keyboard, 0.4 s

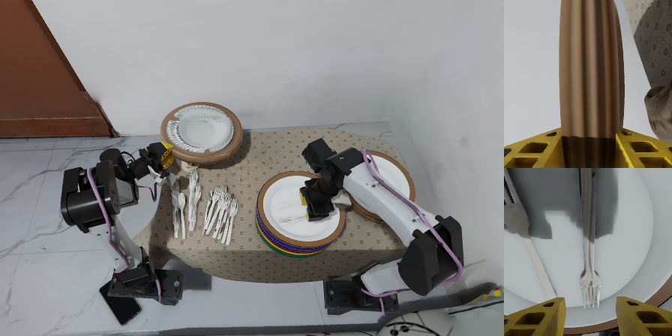R 176 811 349, -22 97 -5, 20 -1 -98, 34. L -242 827 553, 75 8 65, -4 100 -7, 29. Camera 965, 2 86 51, 100 -2 0

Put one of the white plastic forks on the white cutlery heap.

R> r1 L> x29
